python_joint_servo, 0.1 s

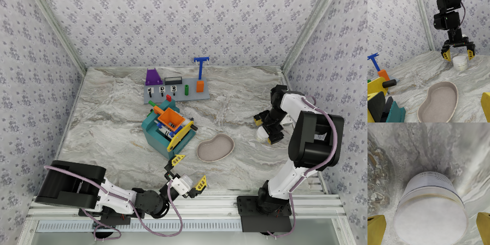R joints -10 102 67 -55 0 58, 303 -360 53, -1 0 -100, -93 -36 1, 84. L joints -97 90 15 79 -51 17, 99 -29 186, 71 -70 4, -67 -70 -24, 89. Camera -112 -3 855, 50 1 -86, 0 -100 -1
right.servo_j([-0.177, 1.777, 1.166, -0.968, -0.006, 1.013])
right.gripper.move(0.084)
left.servo_j([-1.698, 1.574, 0.270, 1.376, -0.898, 0.302])
left.gripper.move(0.089)

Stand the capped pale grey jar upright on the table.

right.servo_j([-0.178, 1.754, 1.199, -1.022, -0.006, 1.012])
left.gripper.move(0.090)
